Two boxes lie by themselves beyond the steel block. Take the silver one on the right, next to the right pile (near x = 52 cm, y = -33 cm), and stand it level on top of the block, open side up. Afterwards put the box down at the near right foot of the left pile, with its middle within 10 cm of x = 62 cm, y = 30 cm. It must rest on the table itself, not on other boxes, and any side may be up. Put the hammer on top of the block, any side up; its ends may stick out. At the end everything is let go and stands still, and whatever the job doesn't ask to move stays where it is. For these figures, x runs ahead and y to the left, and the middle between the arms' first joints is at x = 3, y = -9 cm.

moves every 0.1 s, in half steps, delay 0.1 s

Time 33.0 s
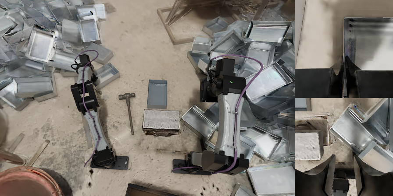C558 R567662346503589546600499494034 L400728420466586537577502564002

L502500496
L502500496
L502500496
L502500496
L502500496
L502500496
L502500496
L502500496
L502500496498500500533
L502500496498500500533
L502500496498502500523
L500500496
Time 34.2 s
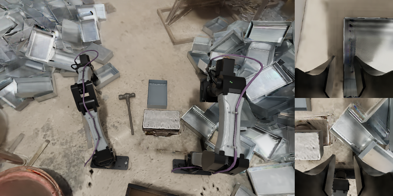C558 R567662346503589546600499494034 L400728420466586537576502564034

L500500496
hold
L500500496
L500486496
L500470496
L500440498
L500416500
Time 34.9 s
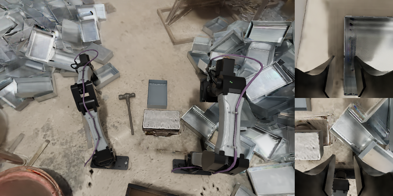C558 R567662346503589546600499494034 L400726419467587537577502564034

L507406493
L516408482496504500500
L542438462492510497500
L565456449490514497500
